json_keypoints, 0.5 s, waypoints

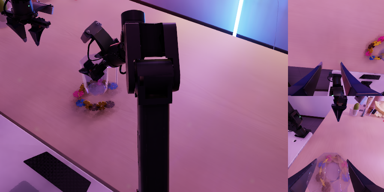R 281 128 127, -16 83 -53, 98 19 -1, 76. L 261 365 126, -2 0 -100, 15 -99 0, 45. Camera -268 -476 707, 60 45 -66, 60 -80 0
{"right": {"points": [300.9, 28.2, 190.4, 234.2, 119.0, 127.2, 328.3, 137.1, 126.5]}, "left": {"points": [262.9, 365.2, 246.3, 265.6, 332.7, 126.4, 255.6, 396.5, 126.3]}}

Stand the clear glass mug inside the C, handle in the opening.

{"right": {"points": [301.4, 28.5, 161.8, 254.6, 123.1, 98.4, 309.0, 133.7, 98.1]}, "left": {"points": [263.0, 365.2, 246.3, 265.5, 332.0, 126.4, 255.4, 397.1, 126.3]}}
